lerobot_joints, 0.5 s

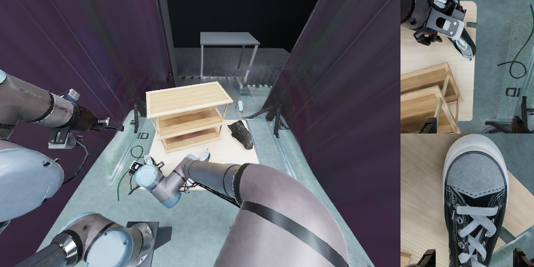R joints 143 -62 110 -166 -96 11, 327 300 78, 38 32 -87, -66 76 -1, 88. L joints 72 -126 113 -102 -82 -16, 372 365 414, 45 0 -89, -1 100 0, 88. Camera 80 8 763, 62 0 -79, 1 -100 0
{"right_j1.pos": 142.6, "right_j2.pos": -62.0, "right_j3.pos": 109.5, "right_j4.pos": -166.3, "right_j5.pos": -95.8, "right_j6.pos": 11.0, "right_grip.pos": 100, "left_j1.pos": 72.1, "left_j2.pos": -125.9, "left_j3.pos": 112.8, "left_j4.pos": -101.8, "left_j5.pos": -81.7, "left_j6.pos": -16.3, "left_grip.pos": 100}

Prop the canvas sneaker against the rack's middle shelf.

{"right_j1.pos": 142.0, "right_j2.pos": -55.8, "right_j3.pos": 106.7, "right_j4.pos": -169.7, "right_j5.pos": -95.4, "right_j6.pos": 10.4, "right_grip.pos": 54, "left_j1.pos": 72.1, "left_j2.pos": -125.9, "left_j3.pos": 112.8, "left_j4.pos": -101.8, "left_j5.pos": -81.7, "left_j6.pos": -16.3, "left_grip.pos": 100}
